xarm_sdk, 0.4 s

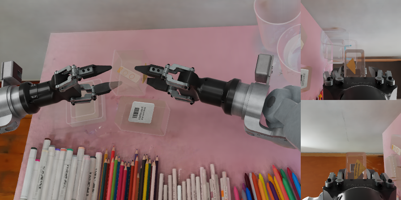R 489 7 181, 26 97 0, 0 0 -100, 50. L 485 69 182, 27 -96 0, 0 0 100, 70. Camera 145 -205 871, 37 25 -89, 10 -97 -23
right.set_servo_cartesian([488.8, 7.0, 181.1, -90.1, 0.0, -15.0])
right.set_gripper_position(422)
left.set_servo_cartesian([485.2, 69.3, 182.5, 90.1, 0.1, 15.6])
left.set_gripper_position(586)

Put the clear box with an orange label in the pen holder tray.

right.set_servo_cartesian([489.1, 7.2, 181.8, -90.1, 0.0, -15.1])
right.set_gripper_position(336)
left.set_servo_cartesian([488.2, 61.3, 181.9, 90.0, -0.3, 15.7])
left.set_gripper_position(345)
